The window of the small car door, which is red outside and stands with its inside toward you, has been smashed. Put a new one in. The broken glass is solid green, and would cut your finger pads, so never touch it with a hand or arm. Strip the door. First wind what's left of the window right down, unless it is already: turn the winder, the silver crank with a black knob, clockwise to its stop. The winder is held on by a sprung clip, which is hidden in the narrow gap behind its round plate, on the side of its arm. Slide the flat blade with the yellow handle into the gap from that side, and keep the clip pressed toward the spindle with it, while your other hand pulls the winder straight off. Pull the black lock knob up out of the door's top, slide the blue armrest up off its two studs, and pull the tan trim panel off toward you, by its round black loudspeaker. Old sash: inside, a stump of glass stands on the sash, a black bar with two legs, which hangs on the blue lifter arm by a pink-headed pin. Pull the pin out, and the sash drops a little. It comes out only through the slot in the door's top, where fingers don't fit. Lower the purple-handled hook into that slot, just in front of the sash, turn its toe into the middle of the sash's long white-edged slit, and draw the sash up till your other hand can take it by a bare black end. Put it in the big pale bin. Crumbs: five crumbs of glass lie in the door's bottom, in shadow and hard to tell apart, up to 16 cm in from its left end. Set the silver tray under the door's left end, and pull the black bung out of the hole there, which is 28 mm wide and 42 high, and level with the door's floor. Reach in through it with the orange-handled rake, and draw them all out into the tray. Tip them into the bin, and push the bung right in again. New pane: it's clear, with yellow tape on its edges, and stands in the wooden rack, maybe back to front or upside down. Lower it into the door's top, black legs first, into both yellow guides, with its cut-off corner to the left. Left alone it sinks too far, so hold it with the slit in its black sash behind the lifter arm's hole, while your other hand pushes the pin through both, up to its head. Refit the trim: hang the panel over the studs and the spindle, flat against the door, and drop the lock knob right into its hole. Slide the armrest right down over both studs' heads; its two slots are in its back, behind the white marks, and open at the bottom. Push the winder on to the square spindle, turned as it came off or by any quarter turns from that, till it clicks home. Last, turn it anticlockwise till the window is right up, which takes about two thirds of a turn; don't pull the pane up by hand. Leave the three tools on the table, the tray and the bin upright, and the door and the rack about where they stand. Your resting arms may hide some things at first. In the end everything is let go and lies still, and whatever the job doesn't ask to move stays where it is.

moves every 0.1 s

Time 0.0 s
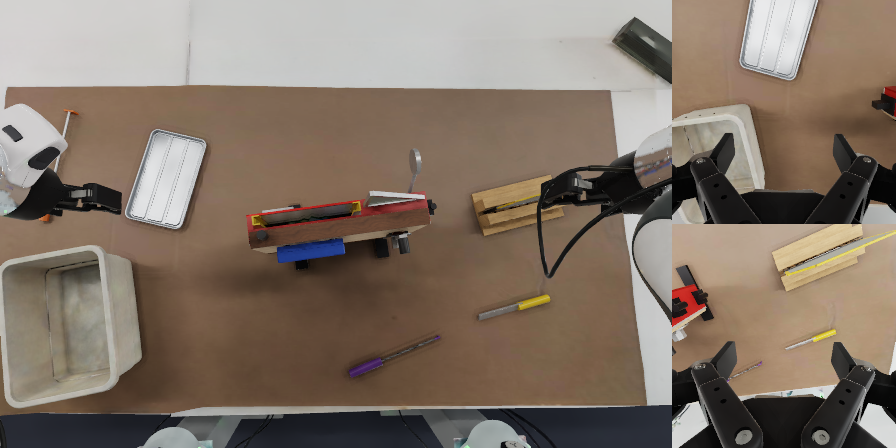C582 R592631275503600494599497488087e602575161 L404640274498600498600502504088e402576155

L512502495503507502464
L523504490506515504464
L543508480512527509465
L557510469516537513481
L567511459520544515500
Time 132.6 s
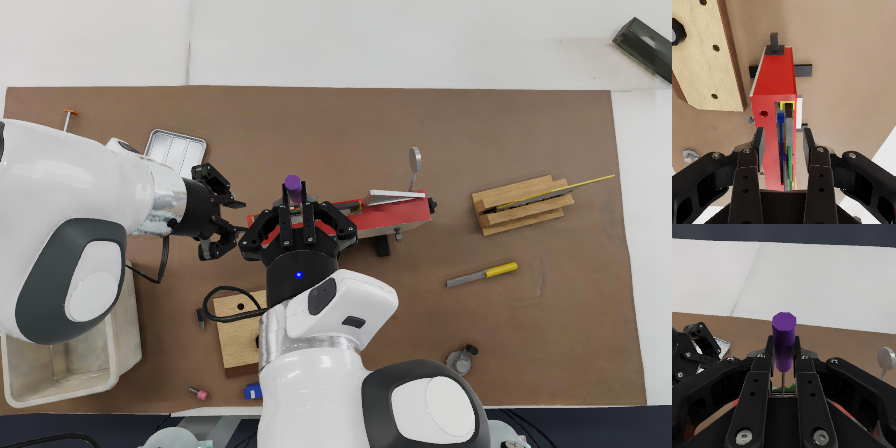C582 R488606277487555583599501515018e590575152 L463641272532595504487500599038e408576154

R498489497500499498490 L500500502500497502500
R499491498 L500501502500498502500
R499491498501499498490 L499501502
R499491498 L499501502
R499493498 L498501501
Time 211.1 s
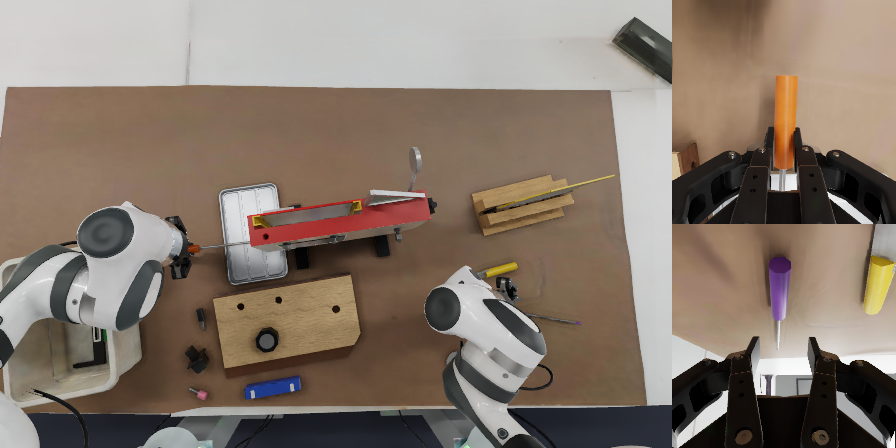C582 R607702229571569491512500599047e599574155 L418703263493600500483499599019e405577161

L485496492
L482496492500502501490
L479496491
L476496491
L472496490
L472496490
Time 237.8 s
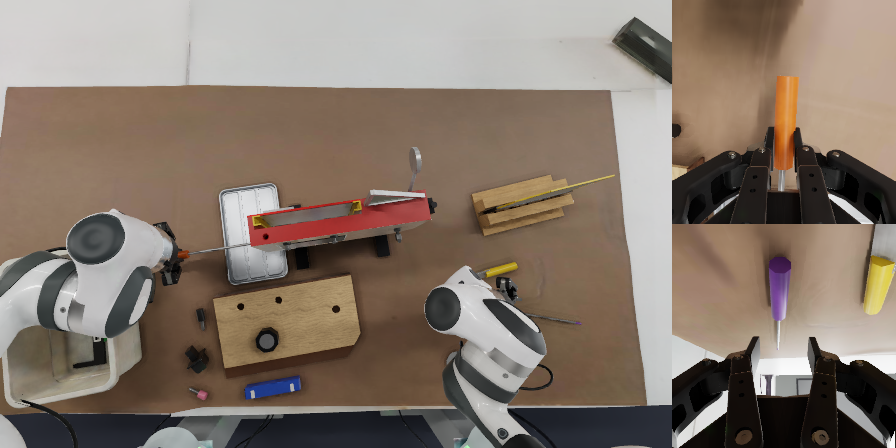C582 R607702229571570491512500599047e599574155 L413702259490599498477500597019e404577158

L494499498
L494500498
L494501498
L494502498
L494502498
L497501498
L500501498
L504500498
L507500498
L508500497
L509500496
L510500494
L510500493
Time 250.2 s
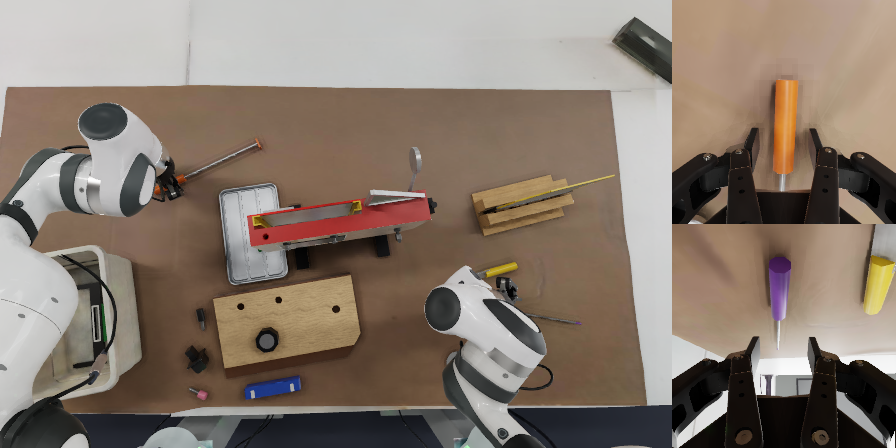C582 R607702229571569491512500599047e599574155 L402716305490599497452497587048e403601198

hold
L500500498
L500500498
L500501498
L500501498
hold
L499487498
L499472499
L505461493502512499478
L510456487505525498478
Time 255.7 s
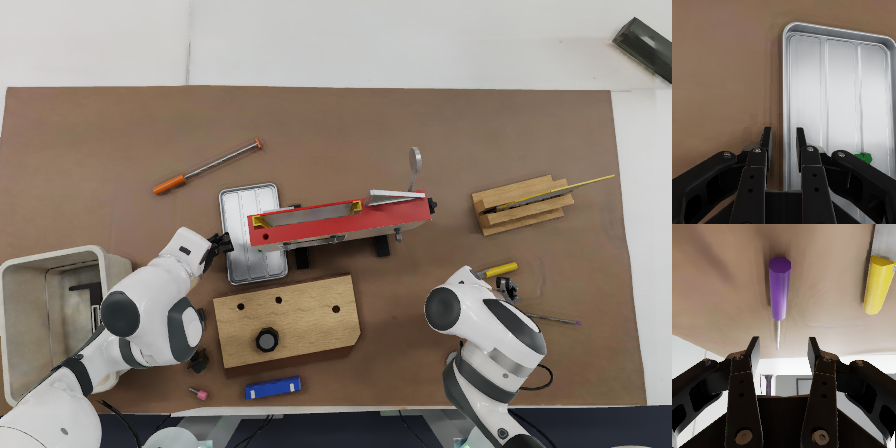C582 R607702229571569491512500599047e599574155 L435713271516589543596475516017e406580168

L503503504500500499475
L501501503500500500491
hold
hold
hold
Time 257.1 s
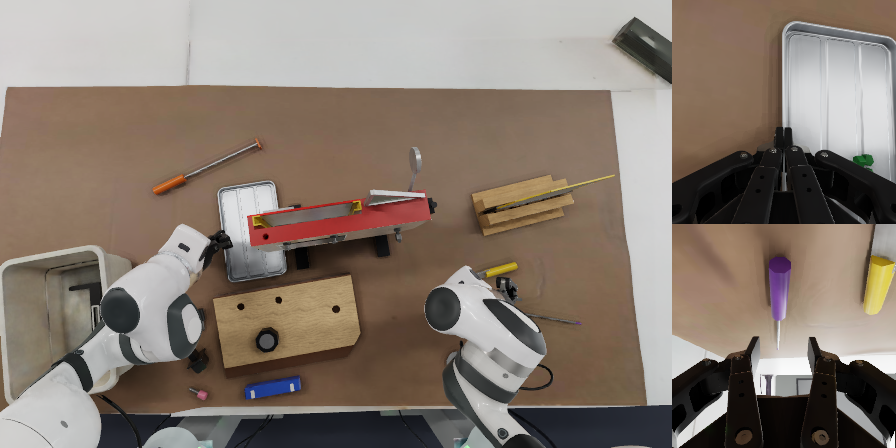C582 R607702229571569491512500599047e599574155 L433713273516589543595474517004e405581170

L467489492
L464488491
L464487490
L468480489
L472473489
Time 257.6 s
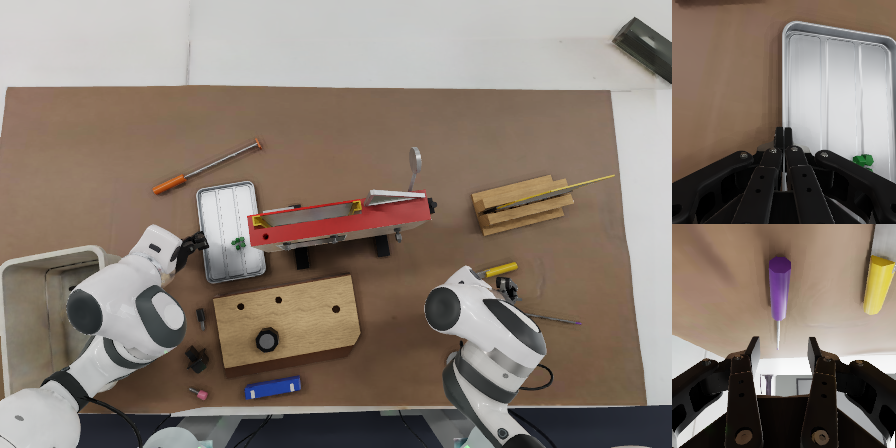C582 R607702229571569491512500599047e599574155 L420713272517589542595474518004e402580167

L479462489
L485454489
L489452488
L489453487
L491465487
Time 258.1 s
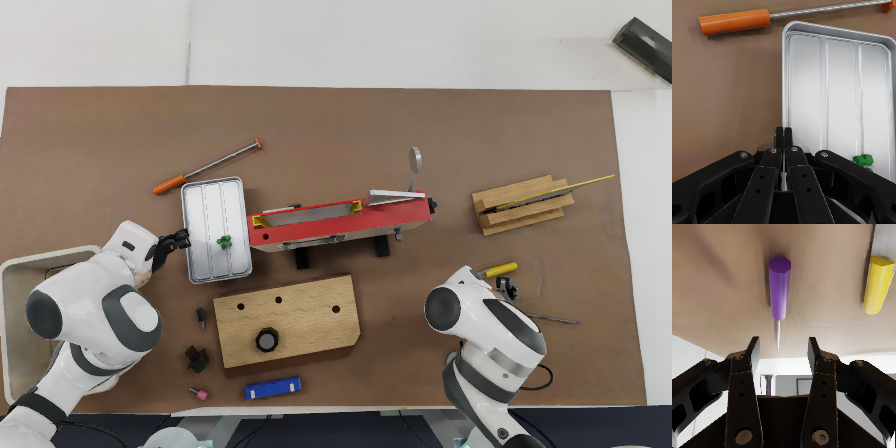C582 R607702229571569491512500599047e599574155 L416700272518589542595474516004e406576156

L492478487
L494489487
L496496486
L496497486
L496497487
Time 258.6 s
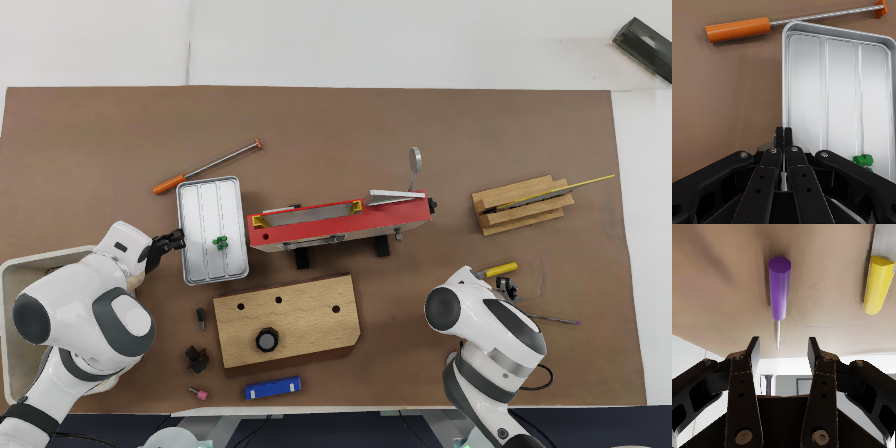C582 R607702229571569491512500599047e599574155 L415697272517589542595474515004e409575152

L496495489
L497494492
L499494495
L501496498
hold
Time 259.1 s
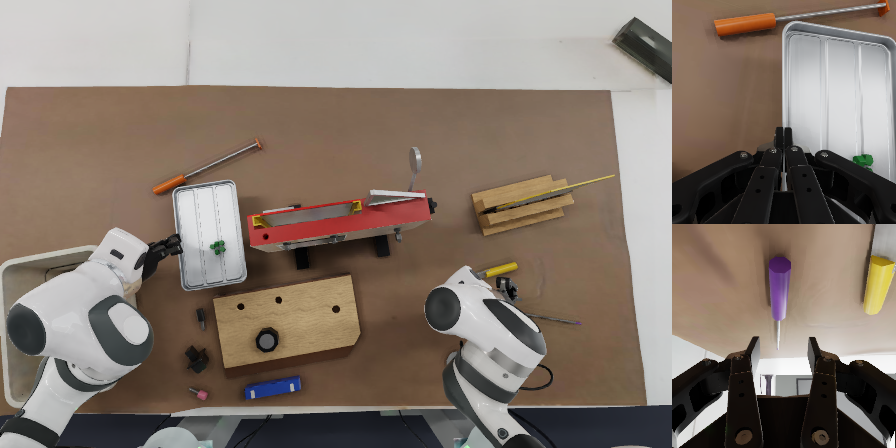C582 R607702229571569491512500599047e599574155 L414696269516589543595475517004e411575148

hold
L500502502
L500502502
L500502502
L501502503
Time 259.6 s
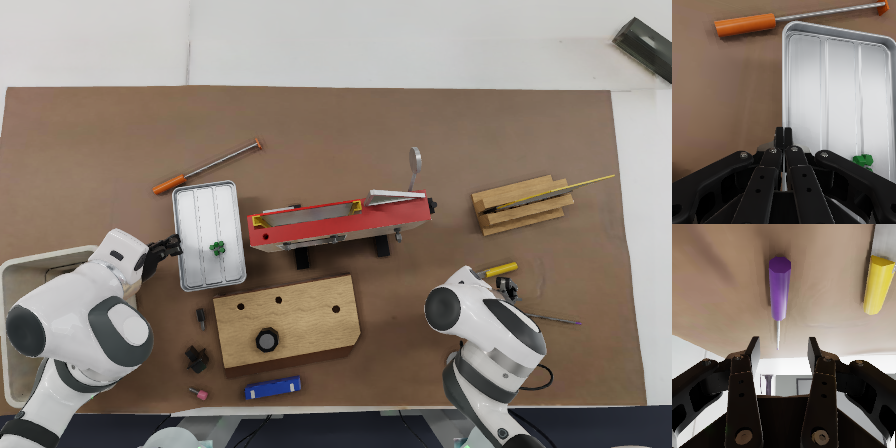C582 R607702229571569491512500599047e599574155 L414695268516589543596476516004e412575147

L501502503
L501502503
L501502503
L501502503
L501501503
L501500503
L500499503
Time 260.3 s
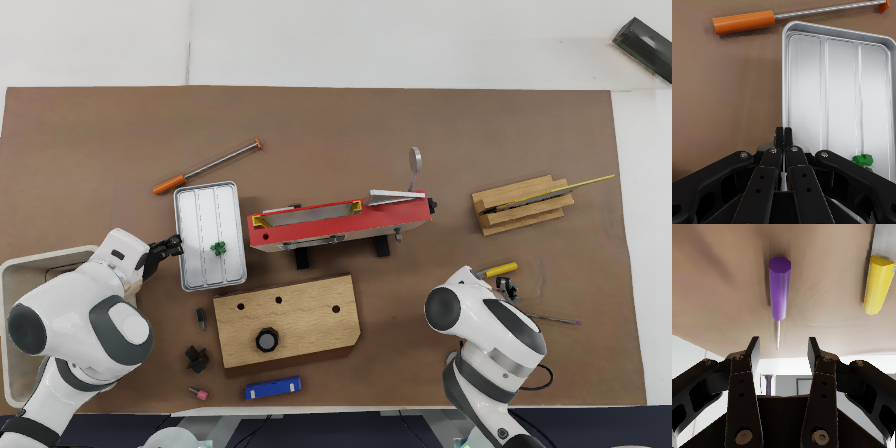C582 R607702229571569491512500599047e599574155 L415696269516589542596475516004e411575148

L500499503
L499499502
hold
hold
hold
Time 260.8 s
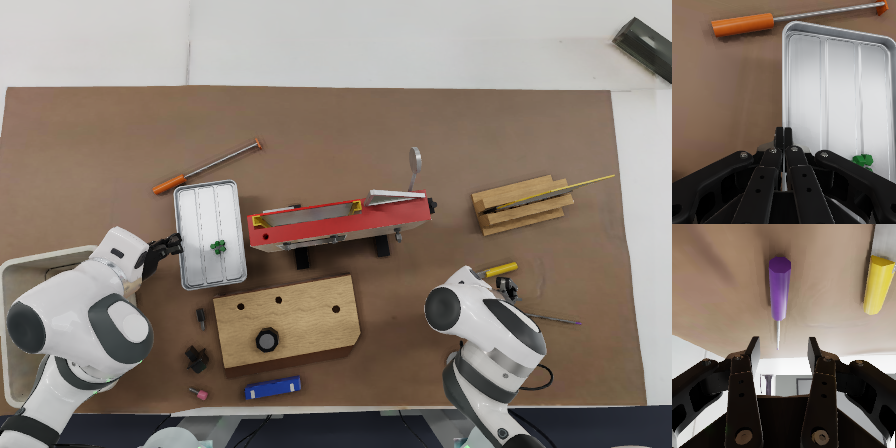C582 R607702229571569491512500599047e599574155 L414696269517589543595475516004e411575148

hold
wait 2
L497488499500506500496
L493475499500511500496
L489456497500519499496
L487439495500525499496
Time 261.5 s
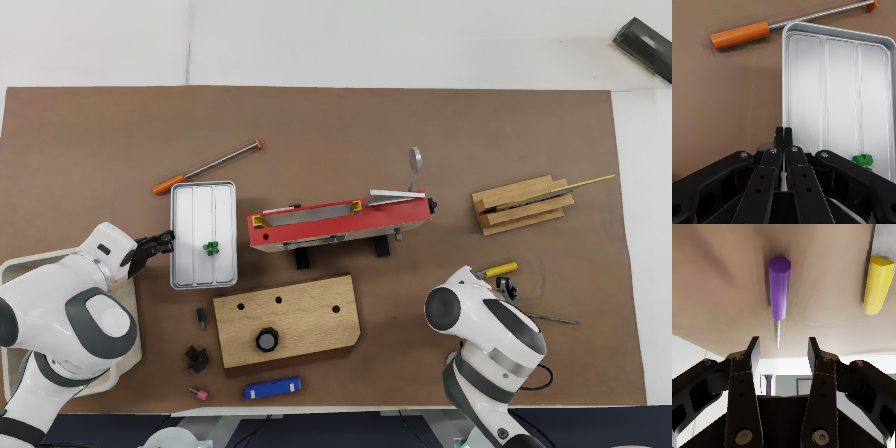C582 R607702229571569491512500599047e599574155 L411691271522589540597474504004e410575147

L482429492500530500496
L477427488500532501496
L465440486500534502496
L454454485499536502496
L444476486498535501496
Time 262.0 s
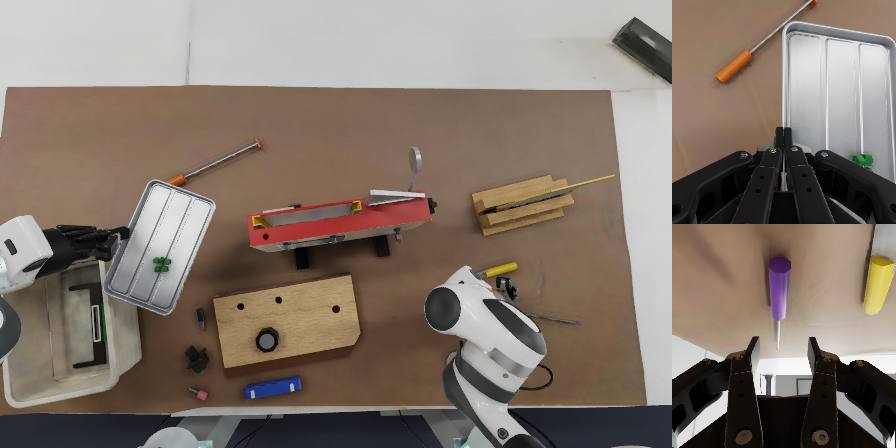C582 R607702229571569491512500599047e599574155 L399668268537588530590475463004e409574141

L438491488497533501496
L435502492496532500496
L435507495496532500496
L436507496496532499496
L435505496496532499496
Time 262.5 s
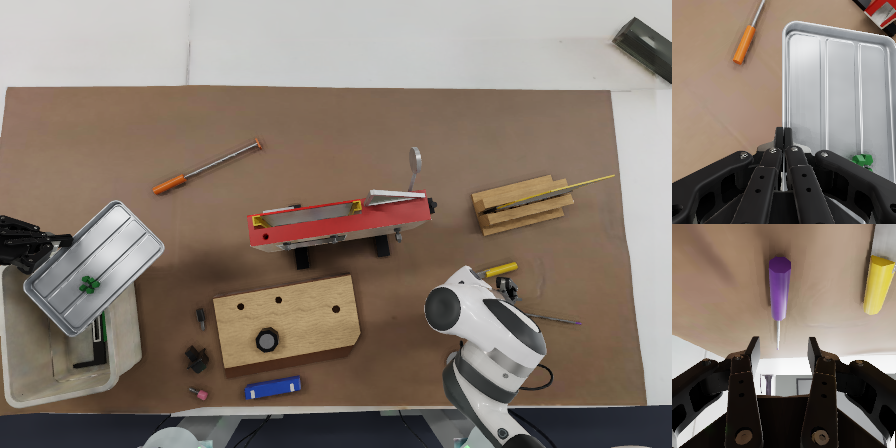C582 R607702229571569491512500599047e599574155 L373668265544589514568477430004e396576152

L435502494495531500496
L434500494495531500496
L434498493495531500496
L433498493496532500496
L432498493496531500496
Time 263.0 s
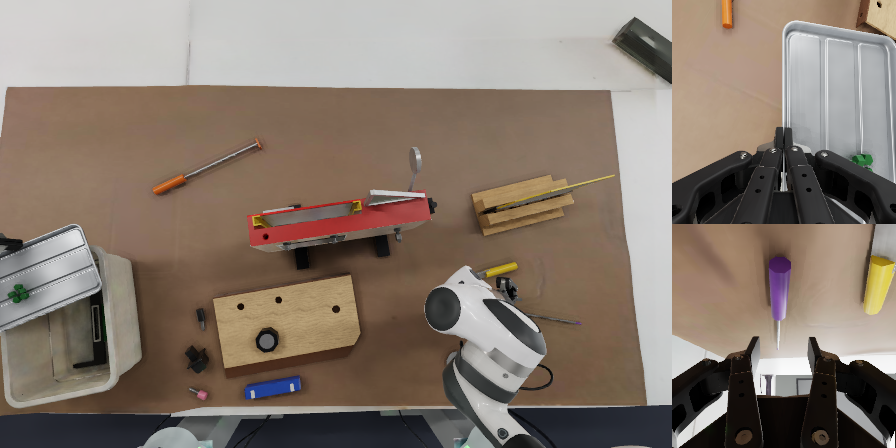C582 R607702229571569491512500599047e599574155 L348670262545589495535477409004e380583167

L432498493496531500496
L441497494495527500496
L449495495495523500496
L468493496496514500496
L483492496496508500496
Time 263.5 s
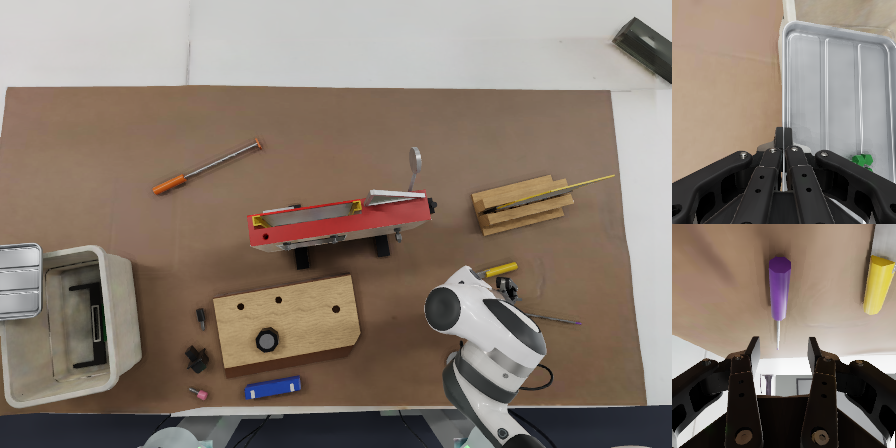C582 R607702229571569491512500599047e599574155 L328672262542589482508476403004e368593178

L493490494496504501496
L498489491496502501496
L500488490496502502496
L500489489496501502496
L501491492497501501496
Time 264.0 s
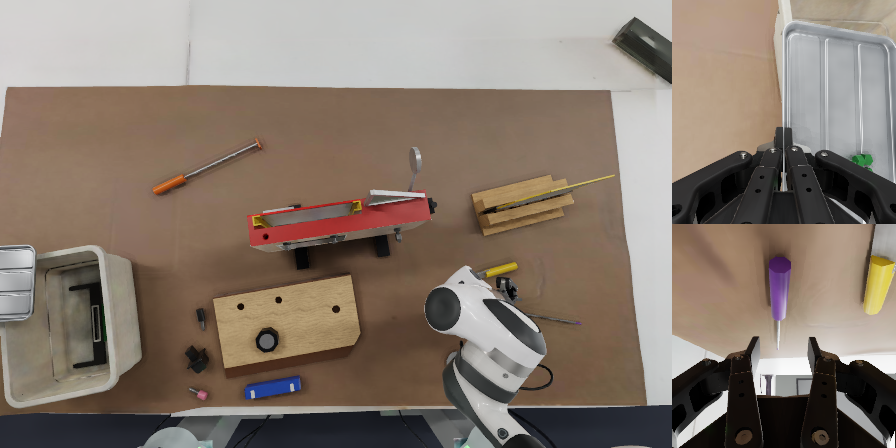C582 R607702229571569491512500599047e599574155 L327671261541589479505474404004e367595180

L502493494
L502496496
L501498497
L501499498
hold
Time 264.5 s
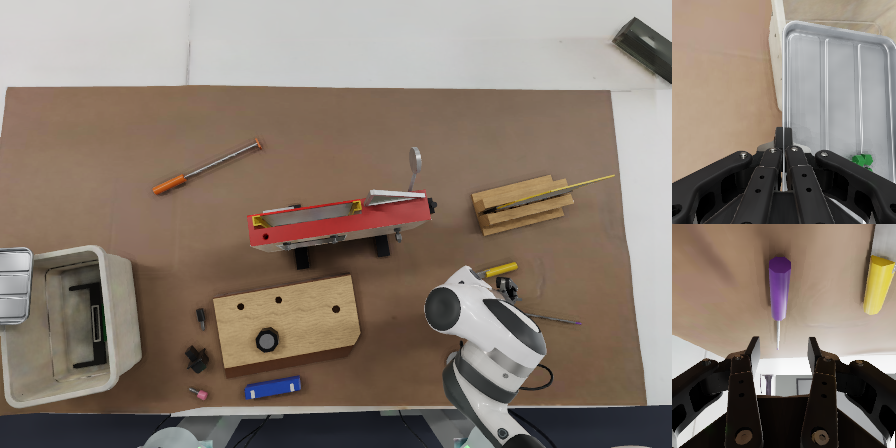C582 R607702229571569491512500599047e599574155 L327670260541588477504473404004e367595180

hold
hold
hold
L502501499
L502501499
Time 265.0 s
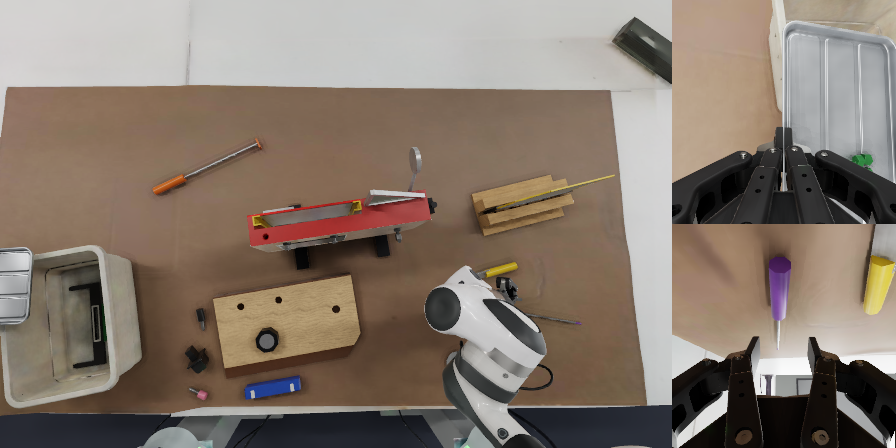C582 R607702229571569491512500599047e599574155 L327670260541588477505473404004e367595179

hold
hold
hold
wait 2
L499501502
L502492500503500509496
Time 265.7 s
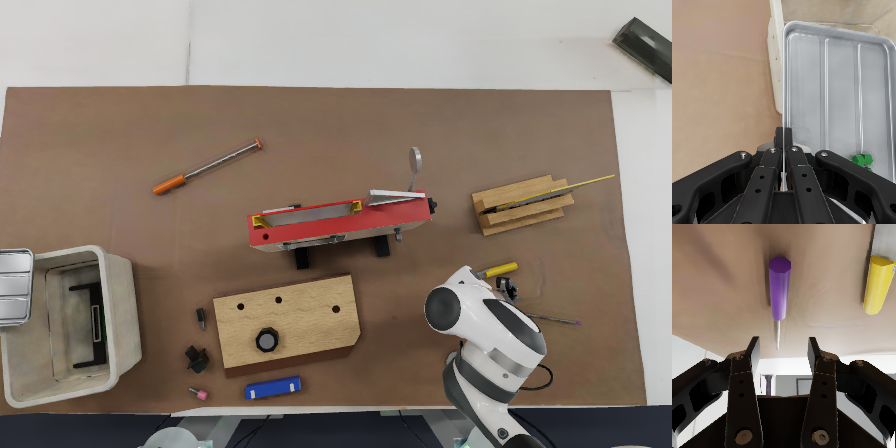C582 R607702229571569491512500599047e599574155 L328670259541588477506473404004e368593178

L505482499506500517496
L510470495509500526496
L516460490510500532496
L520457486511500535496
L522458483511500535496
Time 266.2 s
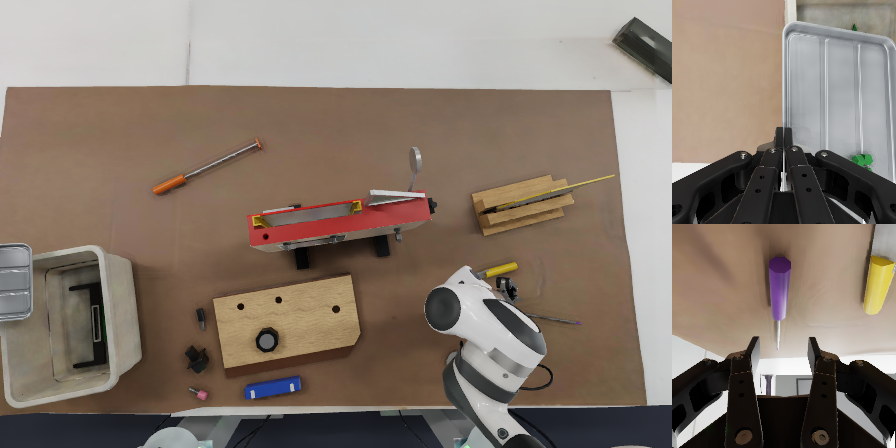C582 R607702229571569491512500599047e599574155 L330658261509599488513487402004e383582166

L525464481511500535496
L527470481512500535496
L530475482512501535496
L532476483512501535496
L534477483512501534496
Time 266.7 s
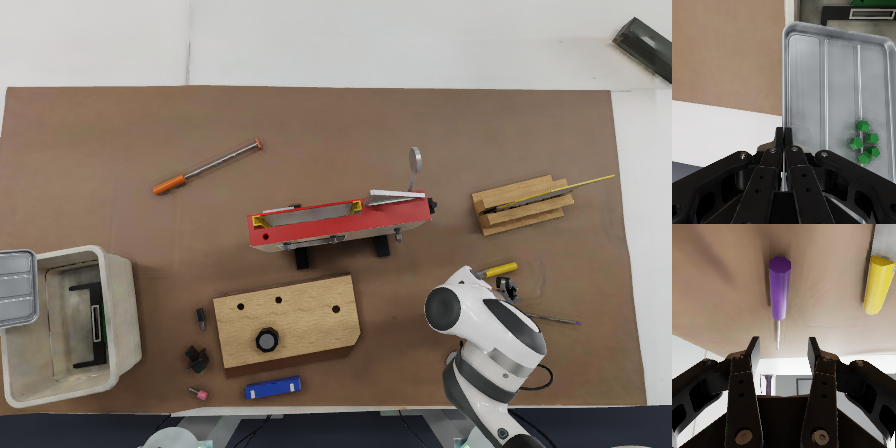C582 R607702229571569491512500599047e599574155 L341646256464593500515506401004e405574143

L534477484513501534496
L536481484513501534496
L537485484513501535496
L540489484513501535496
L541490484513502534496
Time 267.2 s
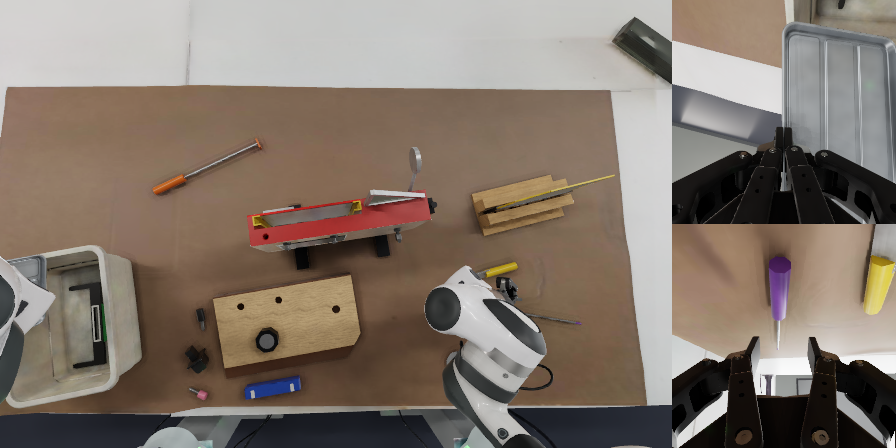C582 R607702229571569491512500599047e599574155 L356642250427567511508525404004e421577127

L541492484513502534496
L540492485513502534496
L538497484513501535496
L537501485512500536496
L538505486512500536496
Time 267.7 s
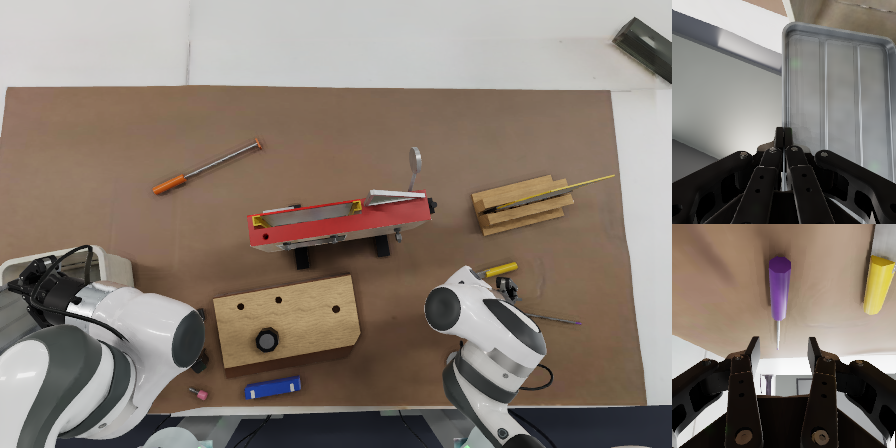C582 R607702229571569491512500599047e599574155 L373645244405526519492539408004e434583120

L539507489512500536496
L537507493511500532496
L535509497510501528496
L523505504507501516496
L513500509504501507496
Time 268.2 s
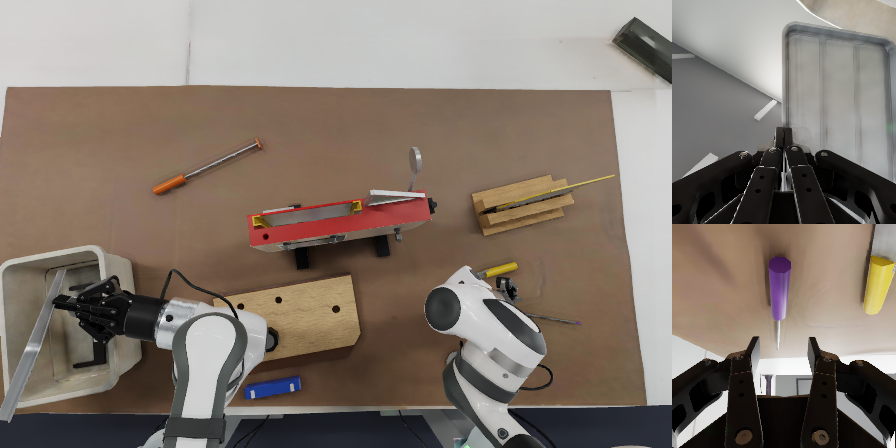C582 R607702229571569491512500599047e599574155 L384650238403485521475543413004e446588128

L507494511
L506491511
L507492510
L507493510
L505496508
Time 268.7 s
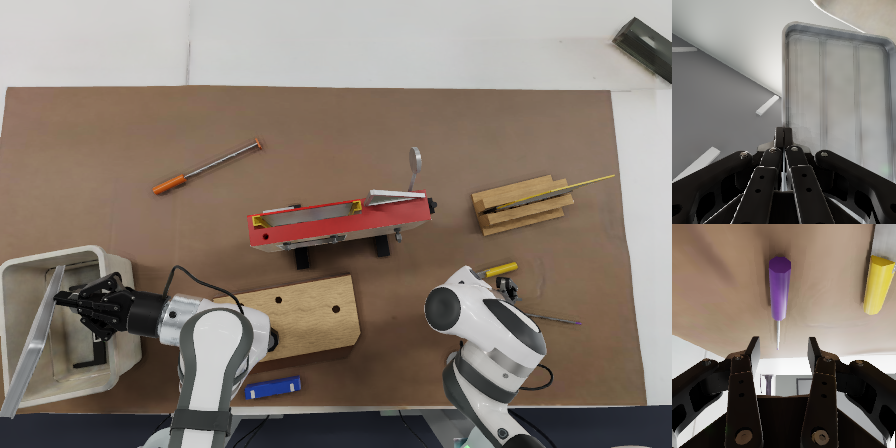C582 R607702229571569491512500599047e599574155 L386649239404483521474544414004e446588130

L502499505
L490496505497500490496
L480492506494500484496
L469485510490500474496
L474489509490502476496
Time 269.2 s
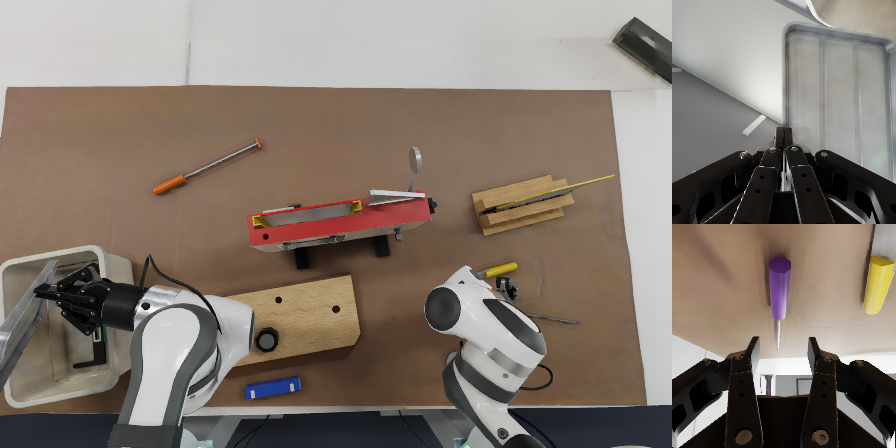C582 R607702229571569491512500599047e599574155 L378645243402501519484545412004e436582129

L468484510488503470496
L462485512487503462496
L455481515486503454496
L450479519487503450496
L449481523488504449496
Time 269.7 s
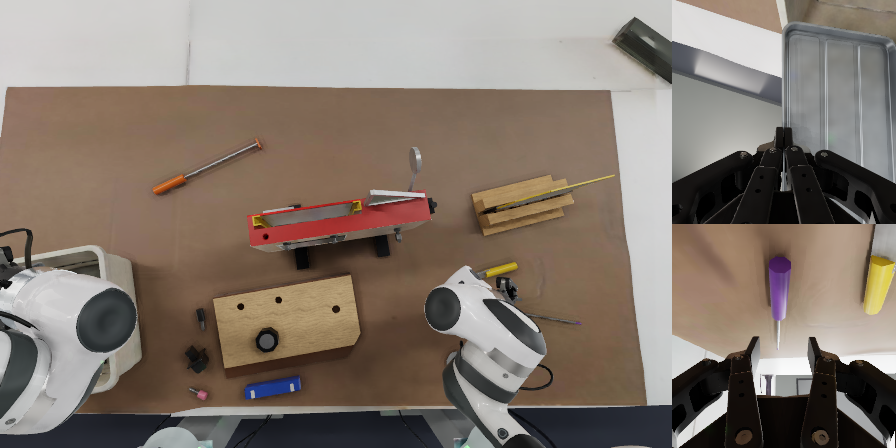C582 R607702229571569491512500599047e599574155 L359644246413548511504530405004e423578124

L454493527489505448496
L459505533489505448496
L464517540490504448496
L466523542489503448496
L472525542489503448496
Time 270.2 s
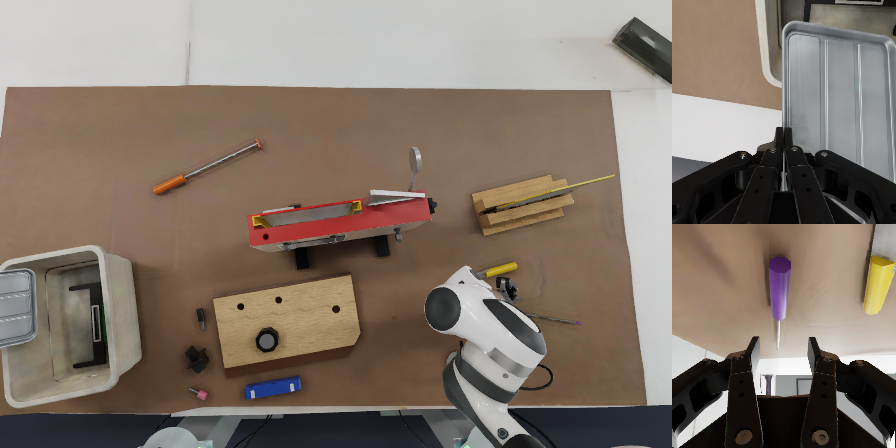C582 R607702229571569491512500599047e599574155 L337651247463593496518503402004e404574139

L477524542490503448496
L483521541492503450496
L487518540494503452496
L490509538497503460496
L492501536500502467496
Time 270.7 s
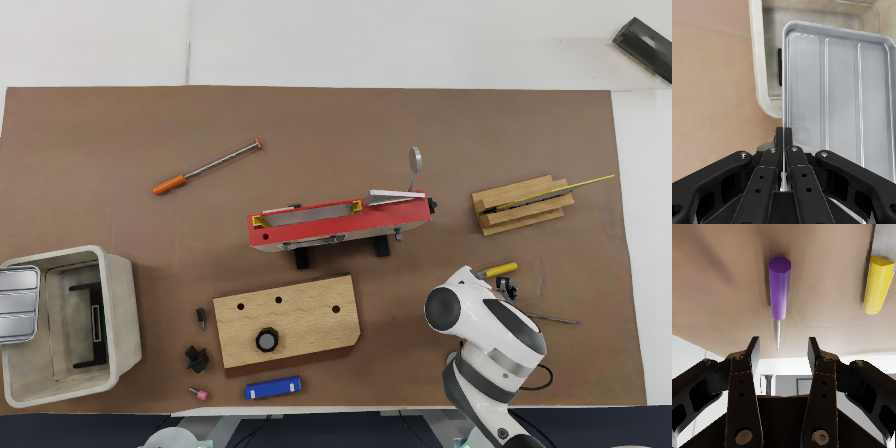C582 R607702229571569491512500599047e599574155 L328671251530592473512469406004e378586173

L497488534505502480496
L501477530508503489496
L506468527511503496496
L509463523511502498496
L510463520512502498496
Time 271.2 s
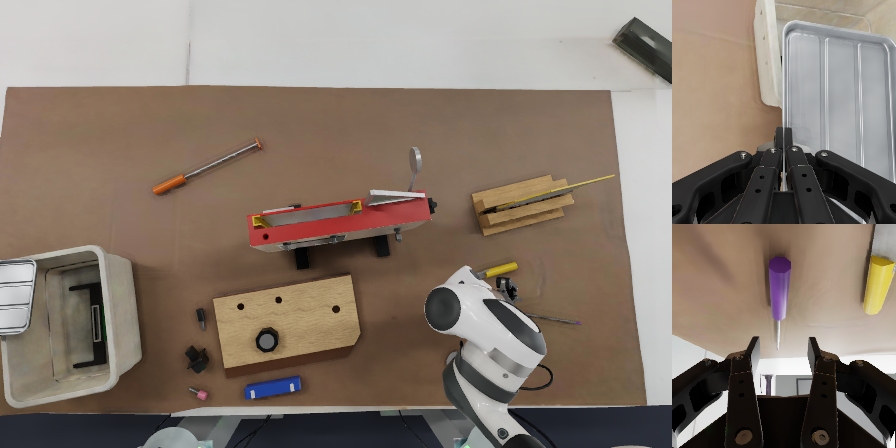C582 R607702229571569491512500599047e599574155 L325674255541586470507464407004e369596183

L510466519511502498496
L509472514509502499496
L507481507506501499496
L504492503503500499496
hold
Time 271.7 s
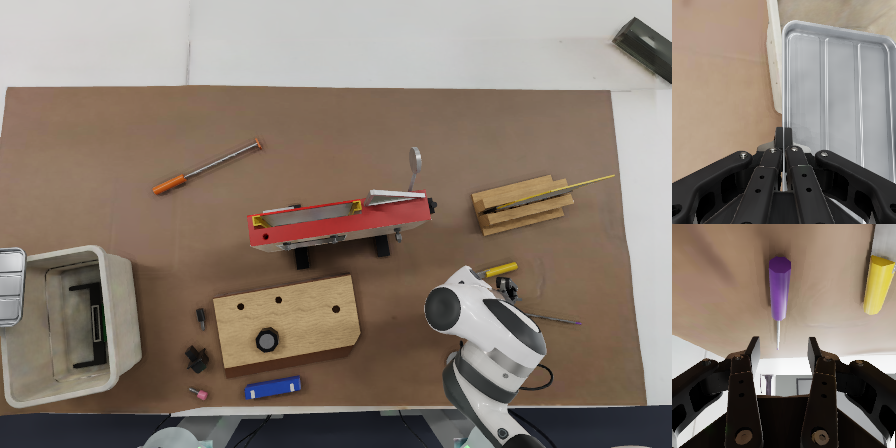C582 R607702229571569491512500599047e599574155 L328665259541589477505473404004e370594181

L500506499
L500507498
L499506499
L499504501
L498502502
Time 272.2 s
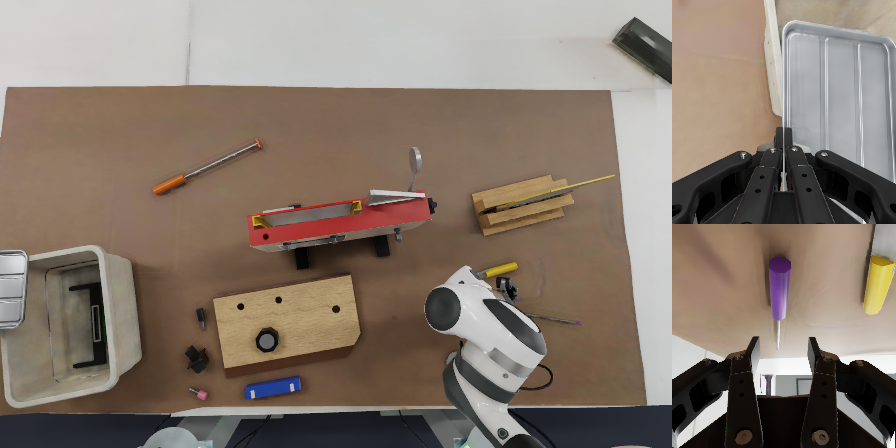C582 R607702229571569491512500599047e599574155 L328666258542588477505472404004e370594181

L498501503
L498501503
L498501503
L498501502
L499500502
hold
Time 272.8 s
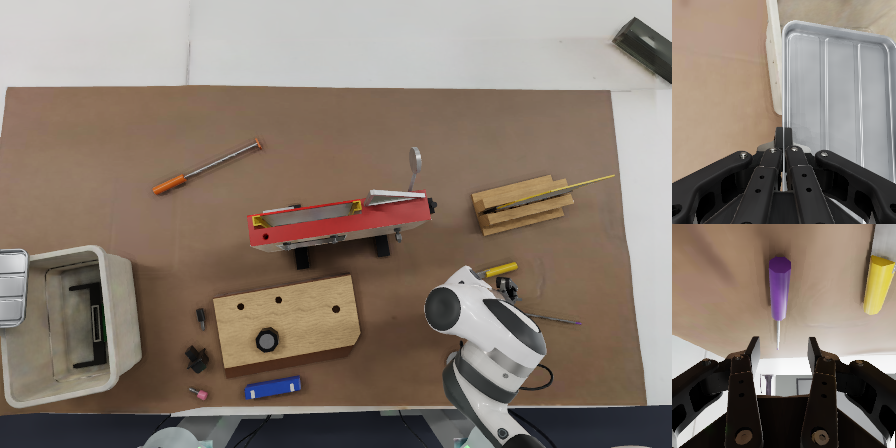C582 R607702229571569491512500599047e599574155 L328667259542588477506473404004e370594181

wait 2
L512498502500495500496
L526496503500490500496
L549493504500481500496
L569489502499475500496
L585485498499470501496
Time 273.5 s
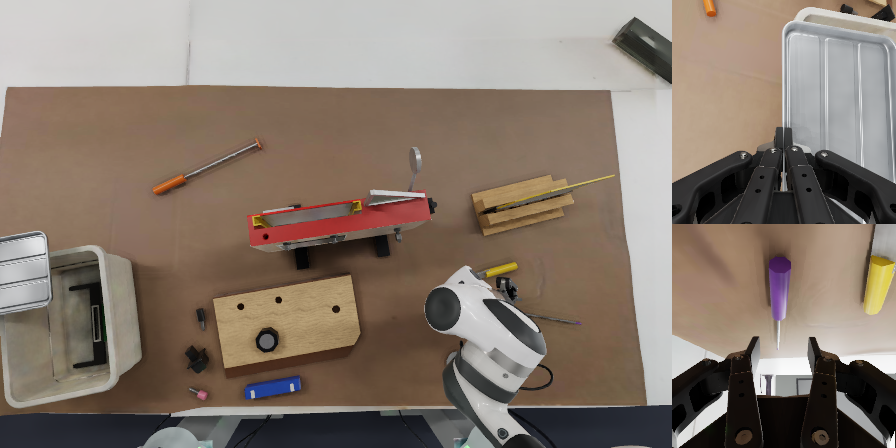C582 R607702229571569491512500599047e599574155 L339666265546588486521474406004e374590177

L594483493499467501496
L597484490499466501496
L596486487499465501496
L595488487499464500496
L593490487499464500496
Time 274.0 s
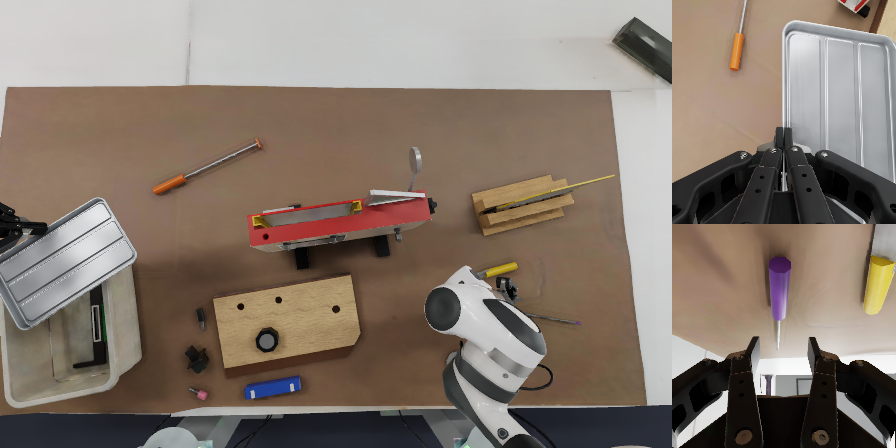C582 R607702229571569491512500599047e599574155 L373659269548588506557474422004e391578159

L592490488499464500496
L590491489499464500496
L578513490500462500496
L566535490500459500496
L545562488500460500496
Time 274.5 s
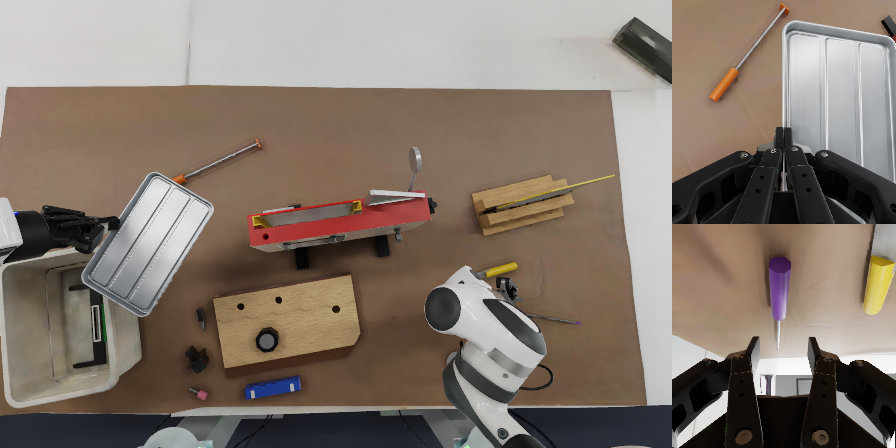C582 R607702229571569491512500599047e599574155 L404661272541587527586474456004e404574143

L529579486499461499496
L517586487499463499496
L512587489499464500496
L511579493499468500496
L511572496499472500496
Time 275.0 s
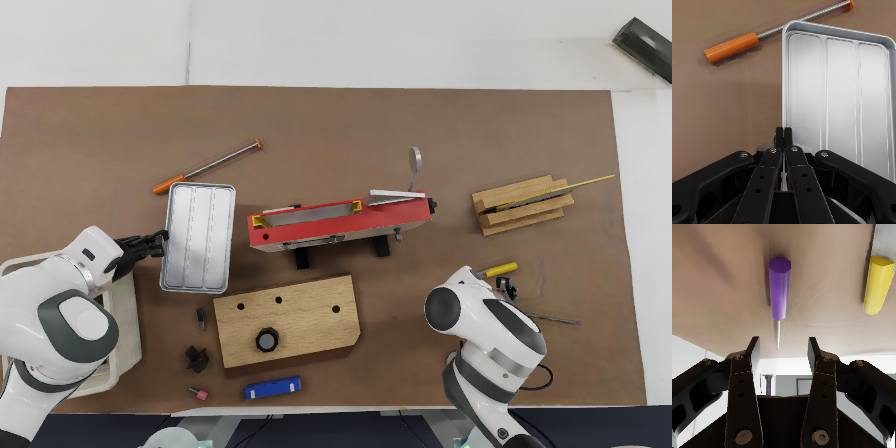C582 R607702229571569491512500599047e599574155 L411689270527587542596473494004e407574145

L509555499499480499496
L506542500499486500496
L503530501500491500496
L502522503501495500496
L502518504
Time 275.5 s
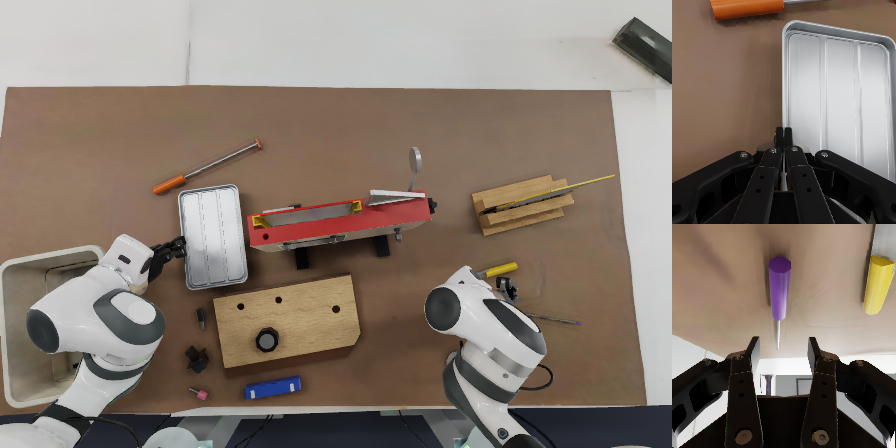C582 R607702229571569491512500599047e599574155 L413706269519587545595472514004e405577158

L502517505
L501515505
L501512504
L501510504
L502508503
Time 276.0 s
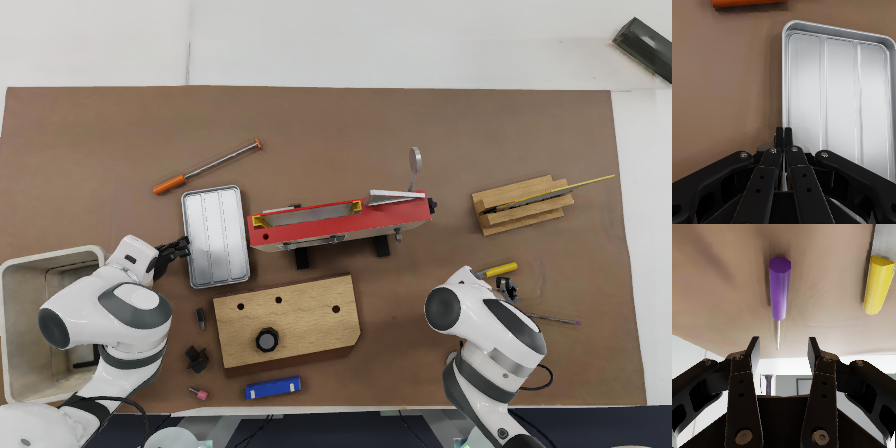C582 R607702229571569491512500599047e599574155 L413712269519587545595471515004e404578164

L502505503
L501503503
L501501502501500502522
L501500502501500502522
L501500501501501502522
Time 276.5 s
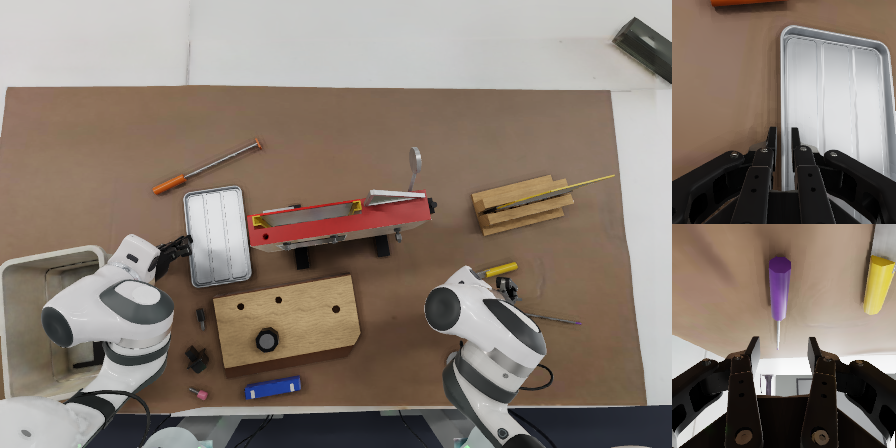C582 R607702229571569491512500599047e599574155 L413713270519587546594471515021e404579166

L501501500501501503510
L500502499
L500503499
L500503499
L499502500
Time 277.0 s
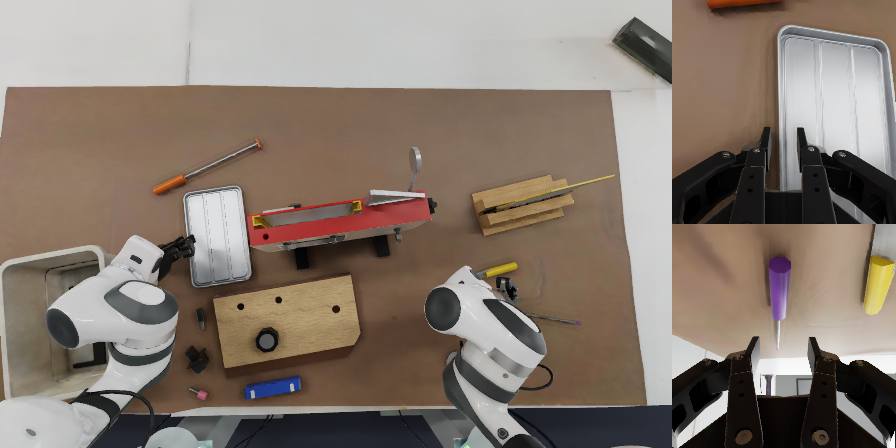C582 R607702229571569491512500599047e599574155 L414713270518587546595473514026e404579166

hold
hold
hold
hold
hold
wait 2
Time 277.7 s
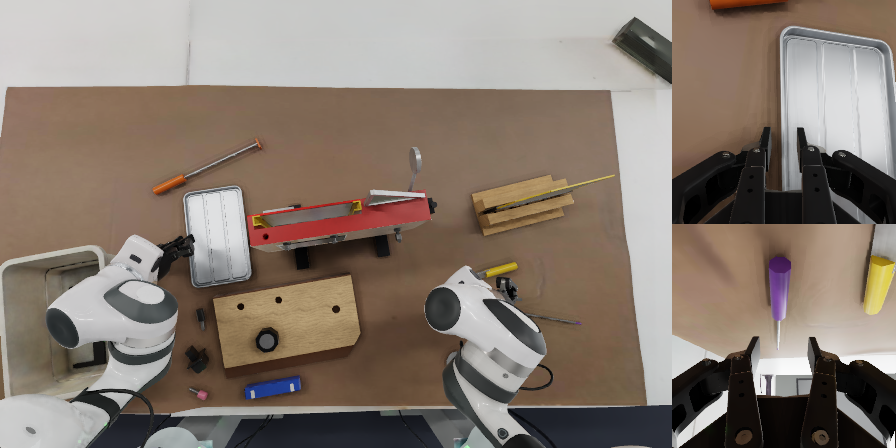C582 R607702229571569491512500599047e599574155 L413713270517587546595473514026e404579166

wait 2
L501488500
L501475501
L502466494496499499522
L502467482492497498522
L502462462486494497521
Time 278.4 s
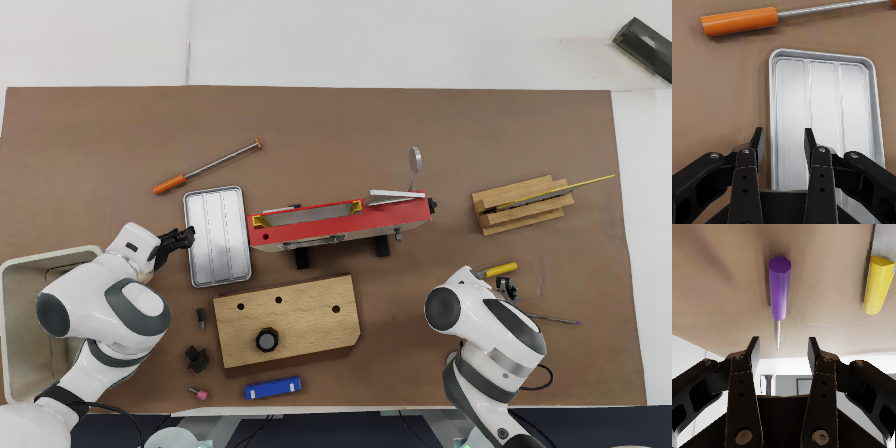C582 R607702229571569491512500599047e599574155 L415706274518588544596474514044e405578161

L501469433473489497508
L499476410462485496500
L495482395455482498500
L494486391452480499500
L496489397453481500500
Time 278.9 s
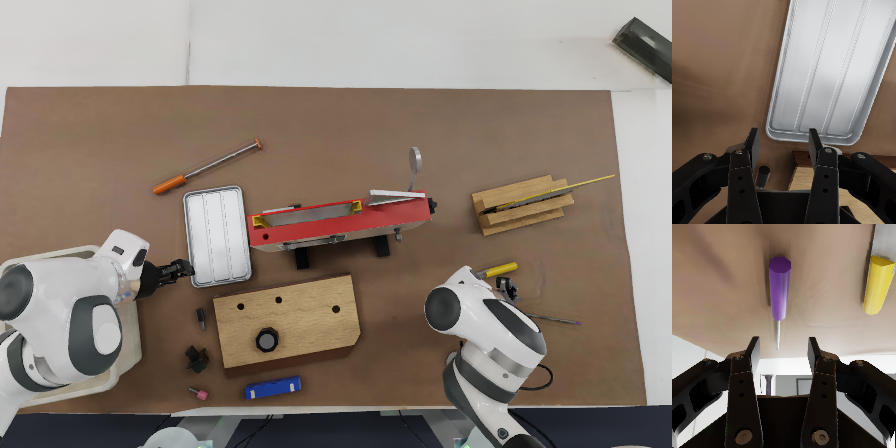C582 R607702229571569491512500599047e599574155 L418699244523597500589479540048e407574143

L497491405455482500500
L496493424462484501500
L494495438467487502500
L493497459478491503500
L493499475486494504500
